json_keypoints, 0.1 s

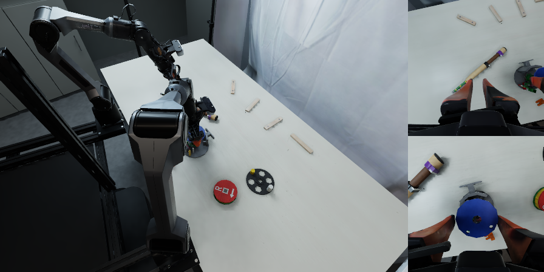R 240 -4 91, 13 -2 -99, -22 -98 -1, 86. L 292 228 172, 42 -9 -90, -24 -97 -1, 18. Camera 14 -423 688, 33 51 -79, 84 -54 1
{"right": {"points": [224.8, -1.0, 209.5, 251.9, 48.2, 91.0, 228.7, -55.4, 90.2]}, "left": {"points": [242.2, 238.3, 280.1, 287.8, 209.0, 171.3, 296.7, 246.1, 171.8]}}

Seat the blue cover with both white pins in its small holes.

{"right": {"points": [223.0, -2.3, 199.9, 246.1, 25.8, 81.0, 231.4, -37.9, 81.1]}, "left": {"points": [242.3, 238.3, 280.0, 287.9, 209.4, 171.2, 296.7, 245.8, 171.7]}}
